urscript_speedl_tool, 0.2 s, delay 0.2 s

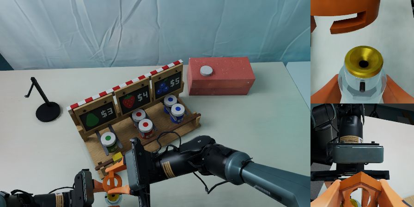R -99 536 175, -91 40 -12, -17 -10 98, 43. L -114 654 167, 83 50 24, 24 8 -97, 46. Camera 746, 0 80 60, 100 0 0

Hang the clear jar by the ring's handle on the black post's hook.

speedl(in_tool([-0.020, -0.014, 0.014, 0.05, 0.02, -0.02]), a=5) # right
rq_move(255) # right
speedl(in_tool([0.000, 0.000, 0.000, 0.00, 0.00, 0.00]), a=5) # left
rq_move(253) # left
